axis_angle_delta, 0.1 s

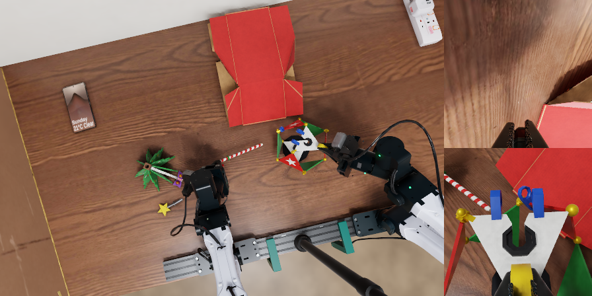R 255 -80 168, 55 67 -51, 77 -64 0, 10. L 283 217 70, 63 -26 -73, 76 7 64, 8. Camera 209 220 1043, 12 -3 -99, -23 -97 0

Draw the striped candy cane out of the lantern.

right position: 0.0 0.0 0.0; rotation: -0.63 0.55 -0.55 0.1; gripper: 0.0
left position: -0.5 -0.7 -2.4; rotation: -0.85 0.53 -0.05 3.8; gripper: 0.0
